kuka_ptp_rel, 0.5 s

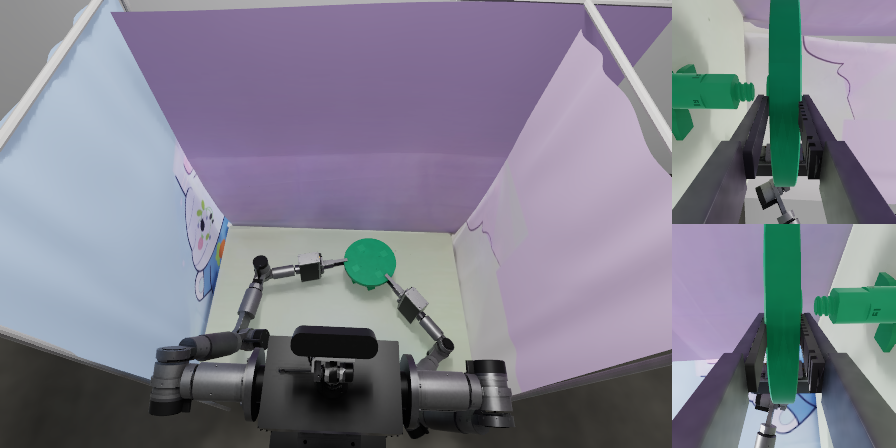R joints 96 -116 -37 -79 71 84 -26, 426 -199 141, 78 63 -1, -1 1 -100, 18. L joints -110 -110 86 -58 -74 70 12, 489 -33 141, 23 -97 -1, 1 -1 100, 18. Camera -113 4 1416, 52 0 -86, 3 -100 2

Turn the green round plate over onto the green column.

R: PTP_REL {A1 0.07, A2 0.34, A3 0.25, A4 1.01, A5 0.20, A6 0.01, A7 -0.77}
R: GRIP(0.0)
L: PTP_REL {A1 -0.33, A2 0.05, A3 -0.25, A4 1.49, A5 -0.39, A6 -0.20, A7 1.26}
L: GRIP(0.0)
